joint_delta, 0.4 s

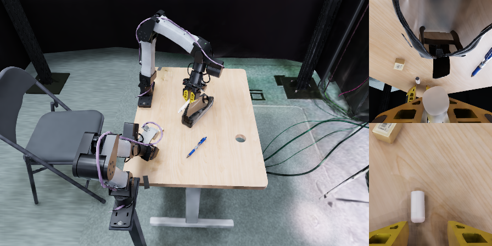R joints 86 67 11 6 20 20, 73 -65 23, 39 57 -72, 85 -53 3, 33. L joints -21 96 74 -73 30 -81, 232 135 134, -25 -44 -86, 88 -48 -1, 12. Camera 241 -775 953, -2 68 -73, 100 4 0

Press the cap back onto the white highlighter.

R488576497611478482501 L500500500500500500488
